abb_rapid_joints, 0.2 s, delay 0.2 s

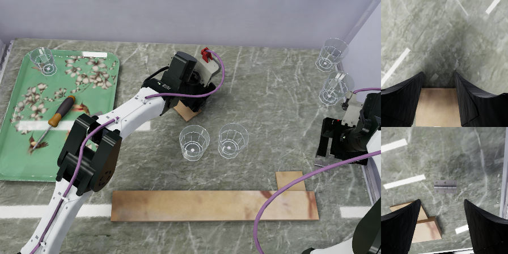R joints -24 94 64 -39 -4 -9, 310 -435 69, 34 -8 -94, -23 -97 0, 71. L joints -34 147 121 -14 13 11, 524 -73 19, 49 -58 -65, -77 -64 -1, 50. Camera -5 3 856, 45 -5 -89, -1 -100 6
T_ROB_R: MoveAbsJ [-24.1,94.4,64.0,-38.9,-3.6,-9.2], vmax, fine, tool0;
T_ROB_R: g_MoveTo 70.7;
T_ROB_L: MoveAbsJ [-34.0,147.3,120.8,-14.5,12.7,11.2], vmax, fine, tool0;
T_ROB_L: g_MoveTo 50.4;

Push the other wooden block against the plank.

T_ROB_R: g_MoveTo 71.2;
T_ROB_L: MoveAbsJ [-33.8,138.9,106.3,-10.4,9.4,7.9], vmax, fine, tool0;
